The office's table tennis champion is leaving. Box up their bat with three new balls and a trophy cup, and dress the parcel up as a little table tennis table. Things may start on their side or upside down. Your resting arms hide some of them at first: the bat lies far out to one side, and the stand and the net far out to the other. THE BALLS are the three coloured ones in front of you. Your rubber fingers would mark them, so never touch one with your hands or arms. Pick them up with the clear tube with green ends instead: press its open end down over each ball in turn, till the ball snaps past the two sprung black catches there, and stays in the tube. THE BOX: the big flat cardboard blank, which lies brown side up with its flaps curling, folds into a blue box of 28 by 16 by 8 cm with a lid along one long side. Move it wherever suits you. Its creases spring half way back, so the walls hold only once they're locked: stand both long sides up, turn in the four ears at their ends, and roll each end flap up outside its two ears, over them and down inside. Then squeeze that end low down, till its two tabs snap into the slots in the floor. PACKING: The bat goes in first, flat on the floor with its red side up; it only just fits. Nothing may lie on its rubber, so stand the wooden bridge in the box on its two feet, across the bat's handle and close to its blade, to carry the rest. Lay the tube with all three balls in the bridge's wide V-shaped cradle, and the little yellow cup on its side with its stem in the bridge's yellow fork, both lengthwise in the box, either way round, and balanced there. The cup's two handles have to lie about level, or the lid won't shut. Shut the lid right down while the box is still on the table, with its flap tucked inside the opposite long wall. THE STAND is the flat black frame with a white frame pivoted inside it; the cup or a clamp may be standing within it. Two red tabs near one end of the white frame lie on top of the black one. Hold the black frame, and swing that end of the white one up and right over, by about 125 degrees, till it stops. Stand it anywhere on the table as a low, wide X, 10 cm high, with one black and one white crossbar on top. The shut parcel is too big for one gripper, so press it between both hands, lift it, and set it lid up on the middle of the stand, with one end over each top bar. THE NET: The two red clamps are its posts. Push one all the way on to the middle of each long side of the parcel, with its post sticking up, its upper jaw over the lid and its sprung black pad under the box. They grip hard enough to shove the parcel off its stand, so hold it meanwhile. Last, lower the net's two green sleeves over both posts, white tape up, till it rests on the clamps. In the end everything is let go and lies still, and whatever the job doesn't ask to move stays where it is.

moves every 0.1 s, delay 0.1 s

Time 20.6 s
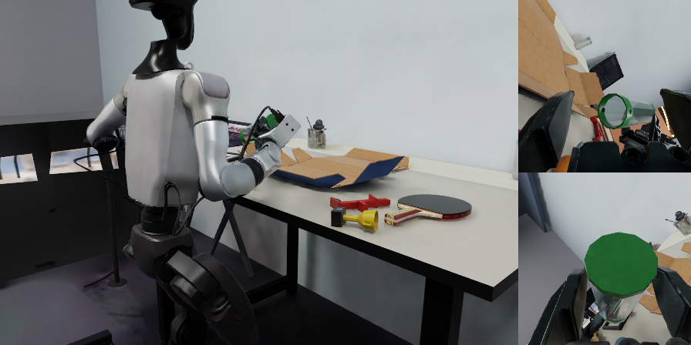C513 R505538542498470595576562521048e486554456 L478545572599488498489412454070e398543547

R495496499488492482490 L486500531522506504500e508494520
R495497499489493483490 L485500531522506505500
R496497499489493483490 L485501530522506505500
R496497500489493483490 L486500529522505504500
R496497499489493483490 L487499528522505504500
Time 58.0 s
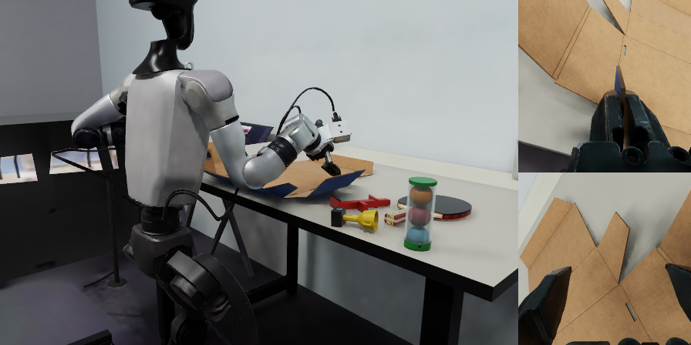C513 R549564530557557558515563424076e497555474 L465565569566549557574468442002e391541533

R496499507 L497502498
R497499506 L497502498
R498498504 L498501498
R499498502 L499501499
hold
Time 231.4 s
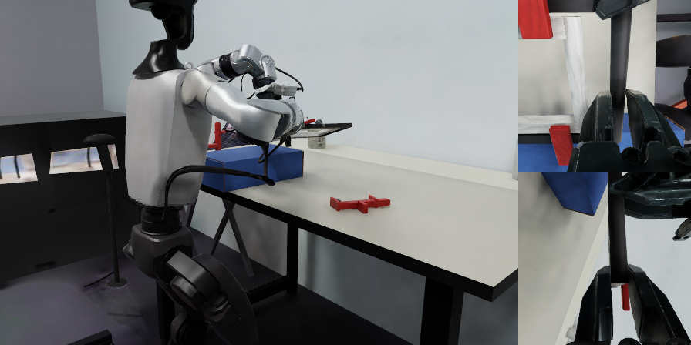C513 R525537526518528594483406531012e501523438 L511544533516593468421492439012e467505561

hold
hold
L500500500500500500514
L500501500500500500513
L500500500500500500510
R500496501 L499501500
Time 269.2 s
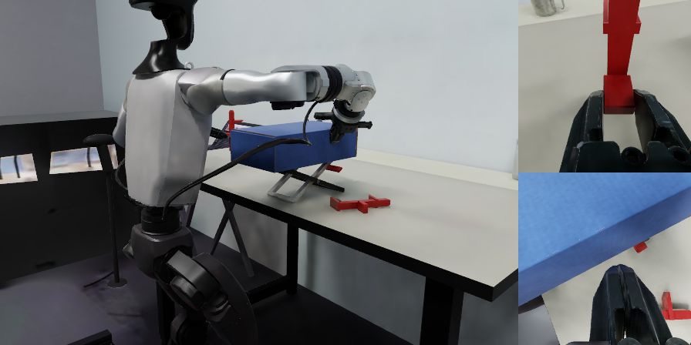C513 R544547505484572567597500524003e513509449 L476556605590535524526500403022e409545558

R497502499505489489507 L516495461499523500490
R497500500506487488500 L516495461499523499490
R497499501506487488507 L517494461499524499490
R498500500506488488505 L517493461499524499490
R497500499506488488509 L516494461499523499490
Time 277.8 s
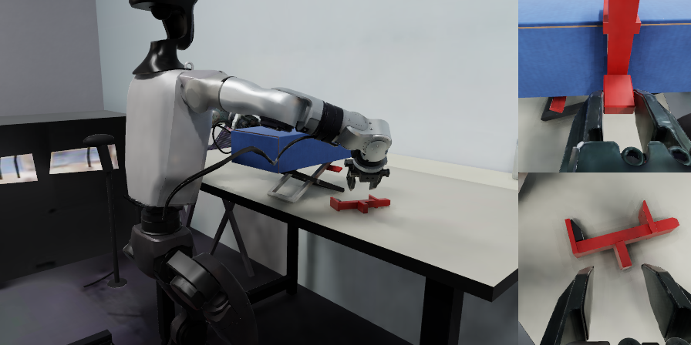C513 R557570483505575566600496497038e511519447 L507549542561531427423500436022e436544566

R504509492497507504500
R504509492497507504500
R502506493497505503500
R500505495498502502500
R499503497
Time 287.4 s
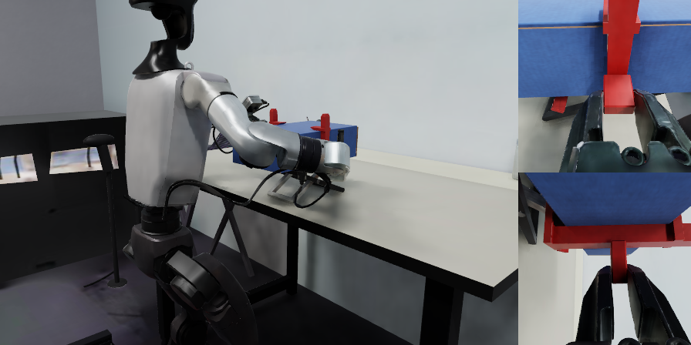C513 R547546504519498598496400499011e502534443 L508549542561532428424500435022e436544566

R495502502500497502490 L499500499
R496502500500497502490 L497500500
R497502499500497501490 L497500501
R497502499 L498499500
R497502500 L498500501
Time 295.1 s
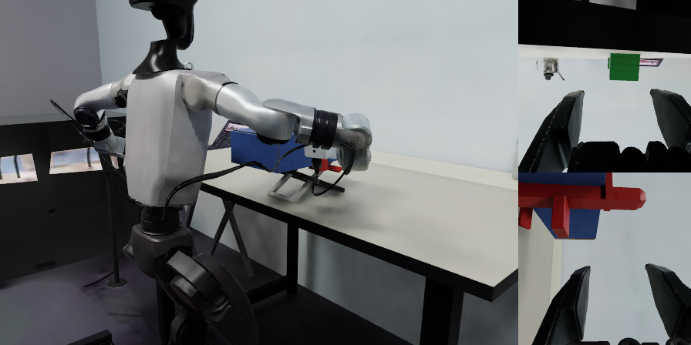C513 R551534493512488599489401490044e508523445 L417572614553531579416503554053e389528547

L490502498499499504500
L491502498499499503500
L490502499499499503500
L493501500
L495501499
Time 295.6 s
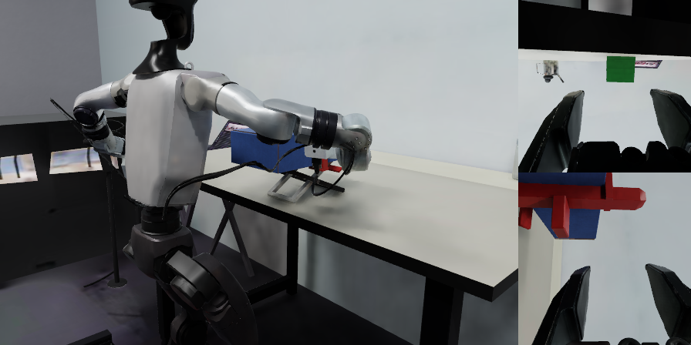C513 R551534493512488599489401490044e508523445 L416573614551532579416502554053e389527547

L498501500
L499500500
hold
hold
hold
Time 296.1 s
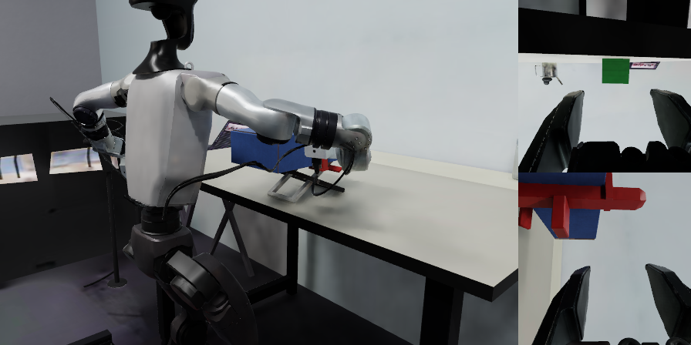C513 R551534493512488599489401490044e508523445 L415573614551533580416501554053e389525548

L504488507
L507476513
L511473518501501500500
L512477520
L510489517500499499495
L508497513500499499495
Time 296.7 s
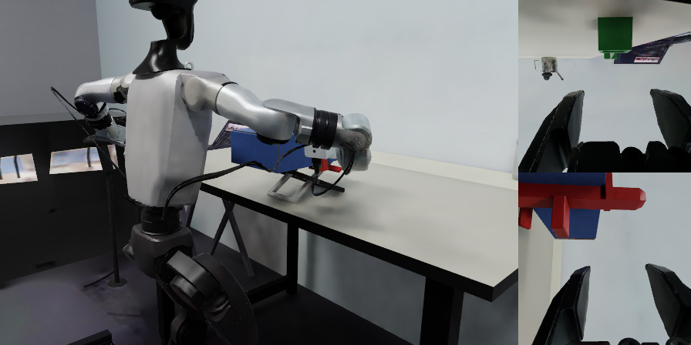C513 R551534493512488599489401490044e508523445 L419564621552532579417500555050e390521551

L505502510
L503505508
L502506506
L503506506
L501505503
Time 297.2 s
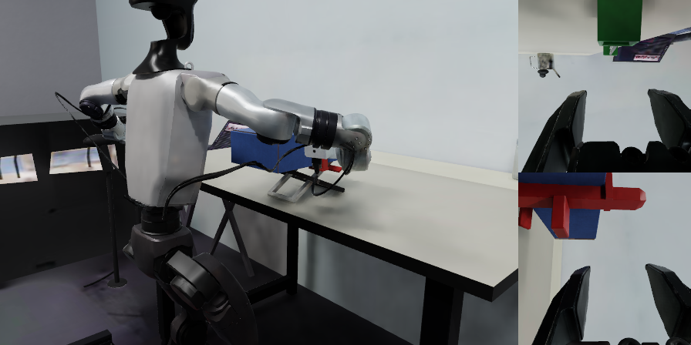C513 R551534493512488599489401490044e508523445 L421565624551532580416501554049e391523553

L501504502
L501503501
L501503501499500501460
L500502501499500500460
L501502500499500500465
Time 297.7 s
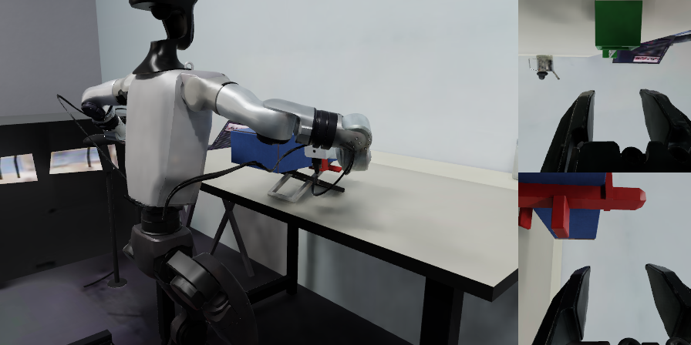C513 R551534493512488599489401490044e508523445 L421566625551533580416500554009e392524554

L501501500500500500484
hold
hold
hold
hold
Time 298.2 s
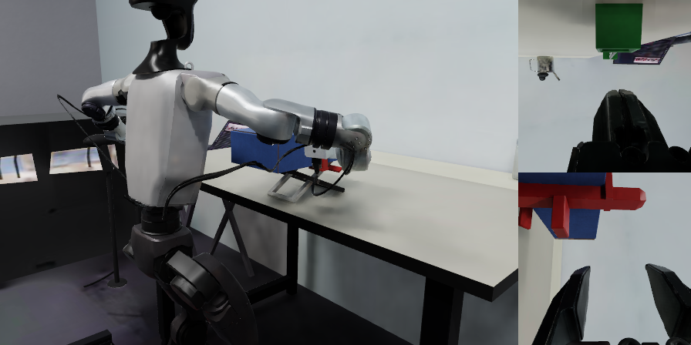C513 R551534493512488599489401490044e508523445 L421566625551533579416500554000e392524554

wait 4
L500500500500500500540
L500499501500500500540
L500500501500500500535
L500500500500500500515
hold
hold
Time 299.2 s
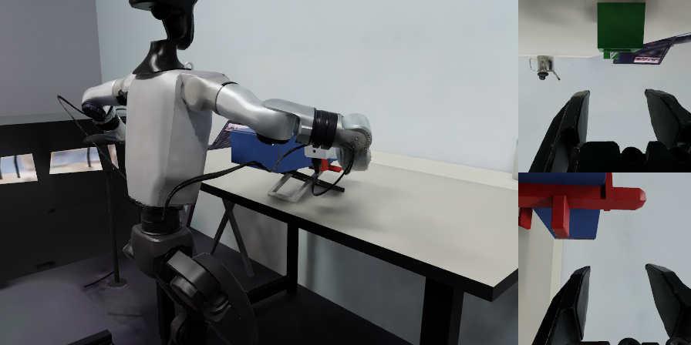C513 R551534493512488599489401490044e508523445 L422566625551532579416501554044e392525554

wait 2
L500508500
L500515500
L499514500
L498514499
L500513499
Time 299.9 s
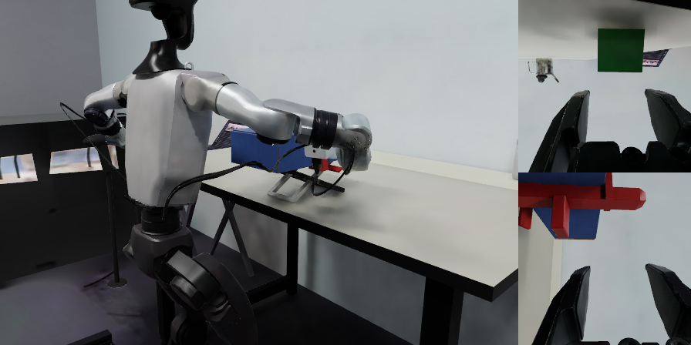C513 R551534493512488599489401490044e508523445 L422571625551533580416501554044e393529554

L500514500
L500510499499500501500
L500509500
L501508500
L500509500
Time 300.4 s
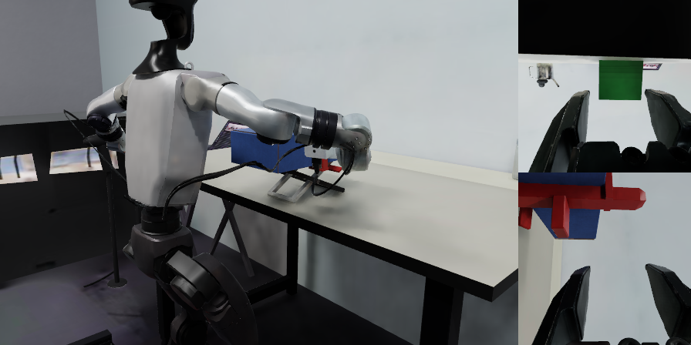C513 R551534493512488599489401490044e508523445 L422575625551533580415501553044e395532554

L500510499e505503504
L501509499e505503505
L500505500
hold
hold
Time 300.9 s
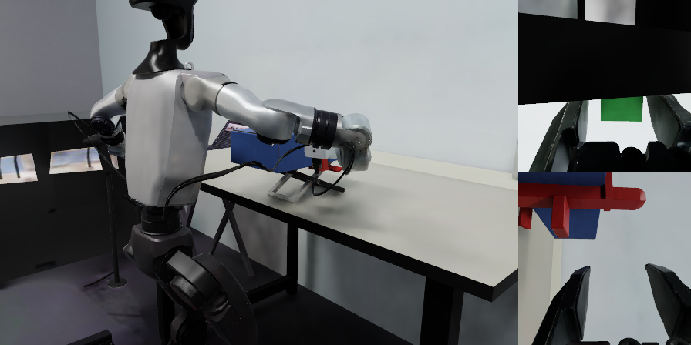C513 R551534493512488599489401490044e508523445 L422578624551534579416501554044e397534555

hold
hold
L501499501501500500460
L500499501501500500460
L500499501500500500470
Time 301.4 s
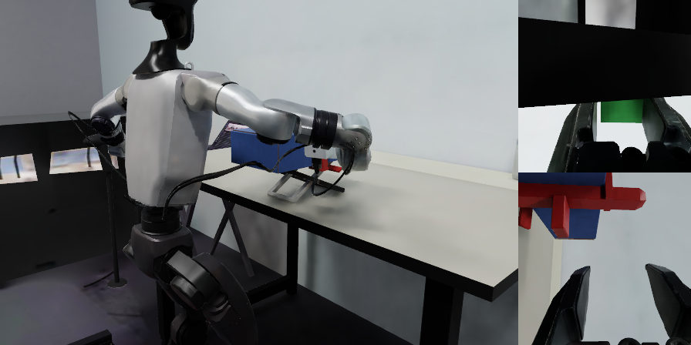C513 R551534493512488599489401490044e508523445 L422578624551534579416501554028e397534555

L500499500500500500473
L501499500500500500473
L500499500500500500473
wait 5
L500483501
L500467500
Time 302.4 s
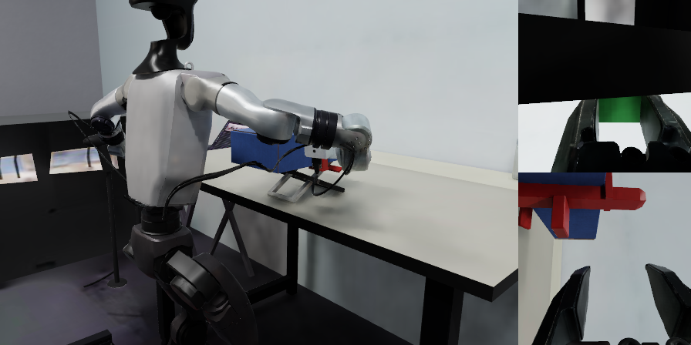C513 R551534493512488599489401490044e508523445 L421577624550534579416500554028e396530555

L505456500500500497490
L511457500499500493490
L518468497496502487490
L523477495494503481490
L525486491491504478490
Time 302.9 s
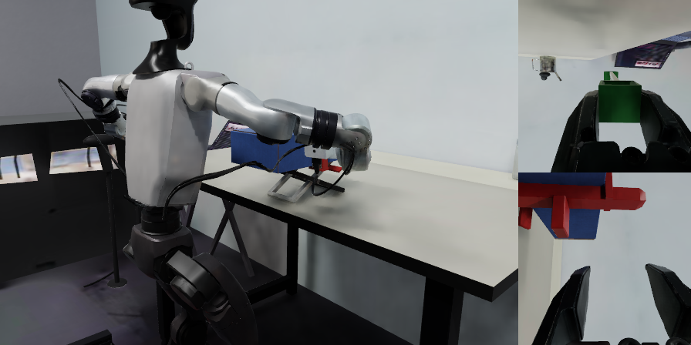C513 R551534493512488599489401490044e508523445 L425562622555534576418510556028e392517556

L523489489489505479490
L521491488488505479490
L521491488488504479490
L520491488488504479490
L521491487488505479490
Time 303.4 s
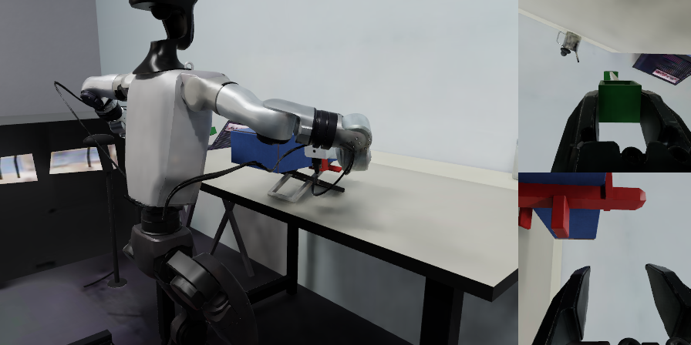C513 R551534493512488599489401490044e508523445 L435558617571527565431546556028e392517555

L520492487488505479490
L521491487489505479490
L522490487488505479490
L522489487488505480490
L522489486487506480490
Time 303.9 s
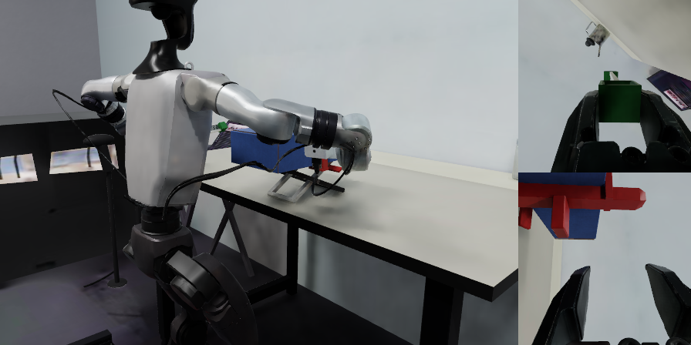C513 R551534493512488599489401490044e508523445 L444555612582516555452572550028e392519555

L522488486487506480490
L522487485487507481490
L522487484486507482490
L522487483485508483490
L522486483485508483490
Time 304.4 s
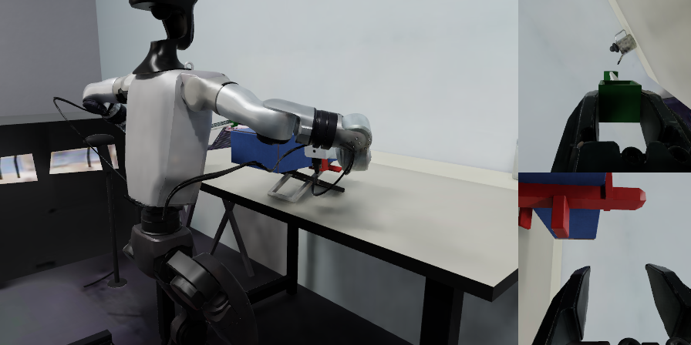C513 R551534493512488599489401490044e508523445 L453550606590505544477590537028e393521556

L522484483484509483490
L523483482484509484490
L523482481484510485490
L524482481484511485490
L524481481483512486490
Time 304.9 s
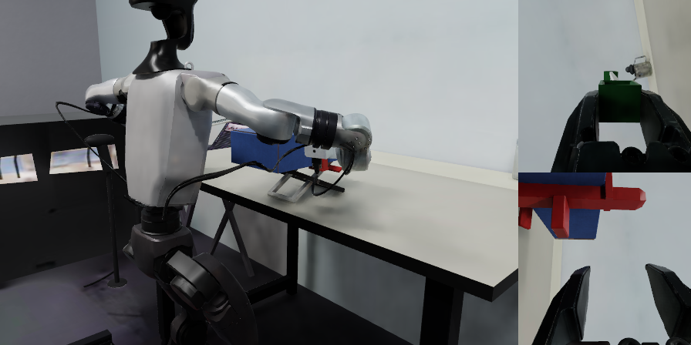C513 R551534493512488599489401490044e508523445 L462544599594495533498598520028e394521557

L523481481482512487490
L522480480482512488490
L523479479482513488490
L523478479482514488490
L523479479482514488490
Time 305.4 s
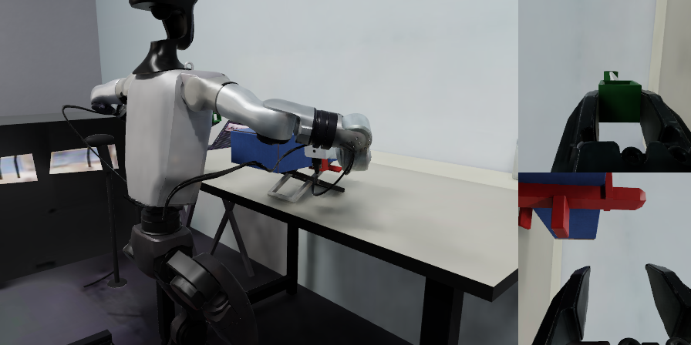C513 R551534493512488599489401490044e508523445 L473535591597485516517598491028e397522561

L521480479482514489490
L521480479482514489490
L521481479481514490490
L520481478481514491490
L519483478481514493490
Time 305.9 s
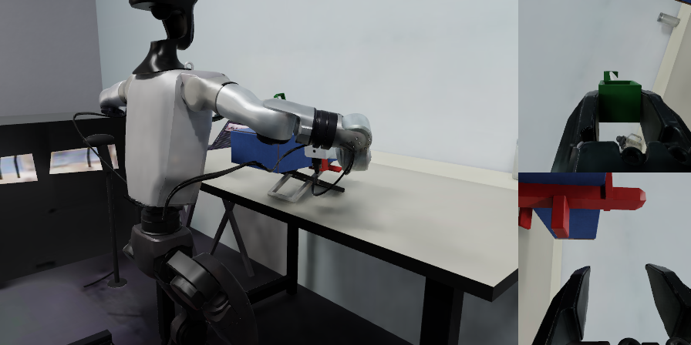C513 R551534493512488599489401490044e508523445 L482528582597475502524590463028e402525564

L519483478482514493490
L519484478482515494490
L518485478482515495490
L516487478482515497490
L516487477482516497490
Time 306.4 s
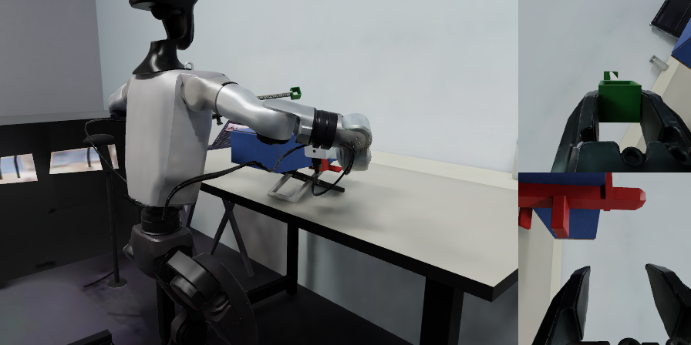C513 R551534493512488599489401490044e508523445 L489523575595471491518578441028e407527567

L516488477482516498490
L515489477483517499490
L514491477483517501490
L514492477484517502490
L513492476484518503490
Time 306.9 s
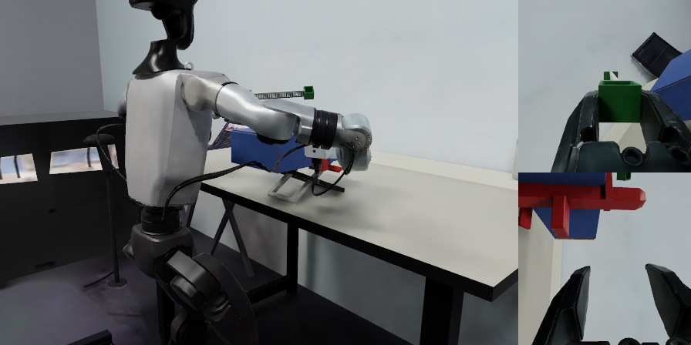C513 R551534493512488599489401490044e508523445 L497521565592469474498560420028e413530569

L513493476485518504490
L512494476485519505490
L512495476485519506490
L511494476485519506490
L511494475485519506490
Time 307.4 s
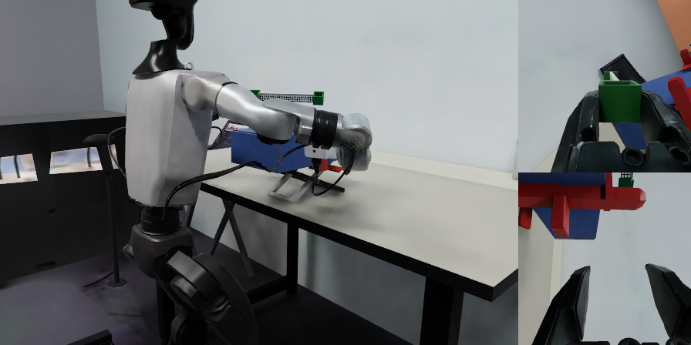C513 R551534493512488599489401490044e508523445 L502520556586472457470541414028e419532571

L511494475485519506490
L511494475486519506490
L511494475486519505490
L511494475486519505490
L511495477487518505490
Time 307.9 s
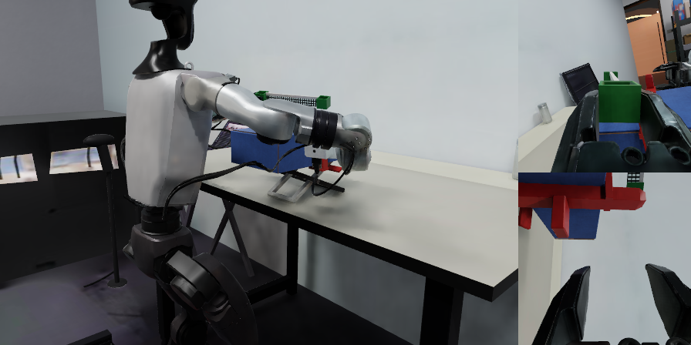C513 R551534493512488599489401490044e508523445 L506520547577471443447520418028e425534572

L509494480489516505490
L507494483491513503490
L504493488495509501490
L503493489496508500490
L503492489496508500490
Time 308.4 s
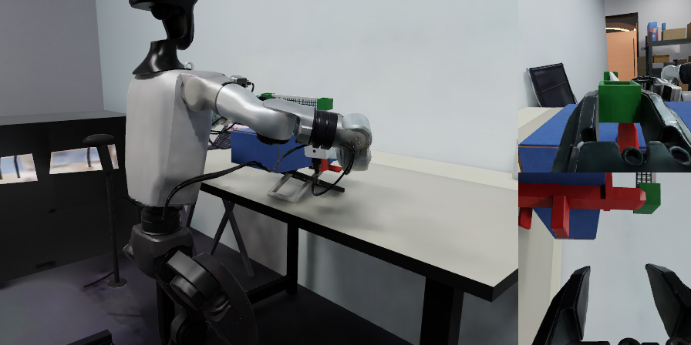C513 R551534493512488599489401490044e508523445 L509521542570470436434505425028e431535572

L504491487495508500490
L504491487495508500490
L504491487495508499490
L503491489497507499490
L502491491498505498490
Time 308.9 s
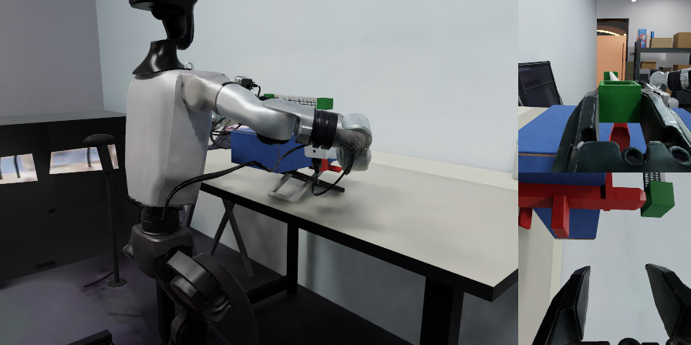C513 R551534493512488599489401490044e508523445 L510521539566467432428497431028e434536571

L501491493500503497490
L500491494500503496490
L500491494500503496490
L500491494500503496490
L500490494500502496490
